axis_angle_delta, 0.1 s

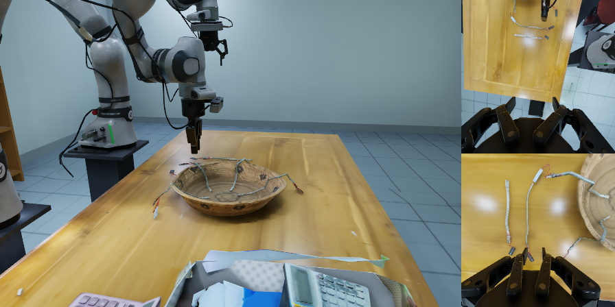R 352 167 66, 1 1 -100, 5 -100 -1, 38. L 328 523 318, 4 -1 -100, -99 -15 -3, 87. Camera 646 -858 391, -16 94 -31, 99 17 0

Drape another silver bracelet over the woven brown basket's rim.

right position: 0.3 1.6 -1.9; rotation: -0.90 0.10 -0.43 1.2; gripper: 3.3
left position: -1.9 0.3 0.2; rotation: 0.20 0.65 0.73 3.0; gripper: 8.7
